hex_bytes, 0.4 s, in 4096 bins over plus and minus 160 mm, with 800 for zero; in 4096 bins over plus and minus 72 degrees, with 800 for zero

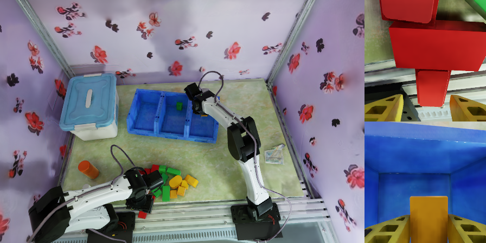R 105 866 612, 22 85 48, 97 -18 -14, 31. L -186 913 138, -5 98 -21, 98 2 -17, 43. Camera 953, -1 85 53, 100 2 0

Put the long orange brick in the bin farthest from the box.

8317F19DD8077F4808FF17F57EF7FE80A7FE7F488C
